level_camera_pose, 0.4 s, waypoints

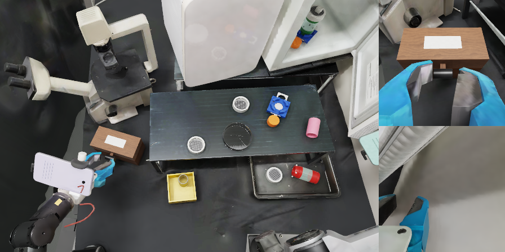R 570 619 258, 39 54 75, 69 -71 15, 35. L -284 786 221, 23 63 75, 95 1 -30, 34. Camera 910, 0 92 40, 100 0 0
R643655315539554575569429515035 L429697305523563575595501470034

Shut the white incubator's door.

R634655318538552576569429514034
